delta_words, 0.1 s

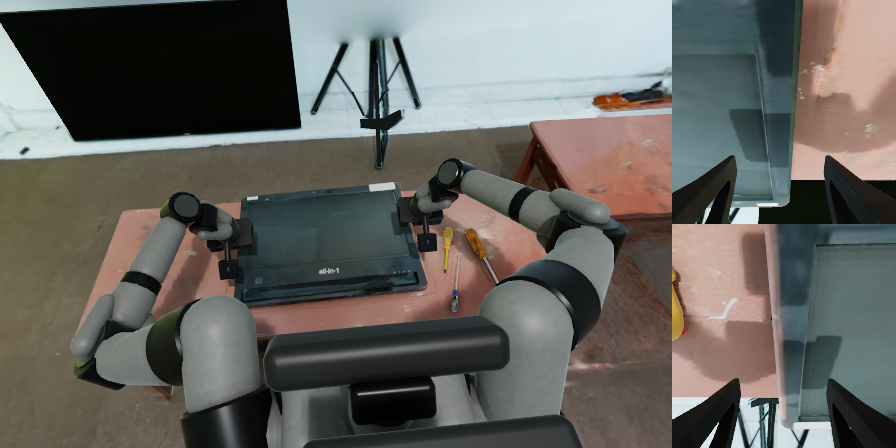R 179 794 648, -3 95 32, -100 0 -8, 55. L -277 793 586, -5 94 34, -99 -1 -10, 56. Camera 893, -2 78 63, 100 3 0

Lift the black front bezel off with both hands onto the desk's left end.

R left 4 down 1 away 3 ccw 1 open 1 L right 0 tipaway 0 open 1
